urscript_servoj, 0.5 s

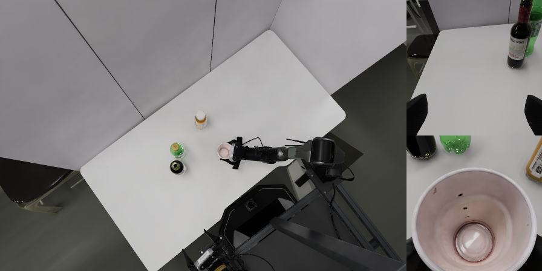R joints 45 115 -47 4 -26 -5, 330 14 61, 57 56 -60, 70 -72 0, 63. L joints -1 1 -27 9 61 0, 114 334 253, 85 14 -51, 7 -99 -15, 99. Camera 257 195 1397, 14 -11 -98, -60 -80 0
servoj([0.7851, 2.0144, -0.8141, 0.0659, -0.4499, -0.0814]) # right
rq_move(92) # right
servoj([-0.0217, 0.0186, -0.4762, 0.1572, 1.0641, 0.0035]) # left
rq_move(0) # left

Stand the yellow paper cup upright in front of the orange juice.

servoj([0.7837, 2.0717, -0.8135, 0.0370, -0.5146, -0.0550]) # right
rq_move(97) # right
